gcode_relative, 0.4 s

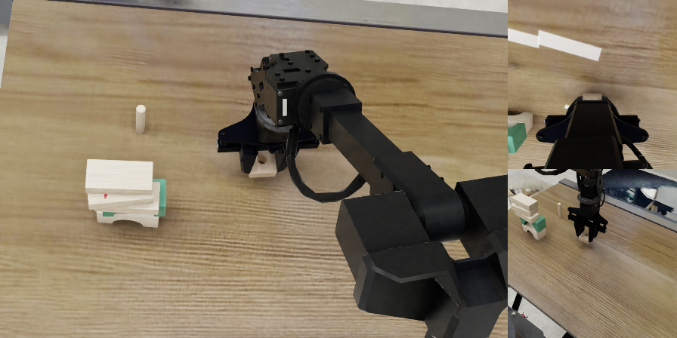R 321 55 33, 0 -1 -100, 8 -100 1, 27. Camera 0 185 710, 41 -16 -90, -4 -99 15

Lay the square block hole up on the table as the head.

G91 G1 X0.0 Y-0.3 Z-4.1 A0.0 B0.0 C0.0 S16.8
